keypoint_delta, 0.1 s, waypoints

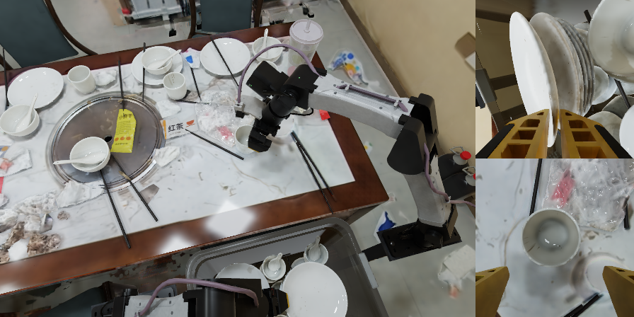R 61 705 442, -31 94 10, 31 0 95, 94. L 129 901 2, 82 57 7, -57 82 -6, 8. Camera 811, 0 90 45, 100 0 0

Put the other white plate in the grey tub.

R493501499498498499494498500 L505503500480525496501506496
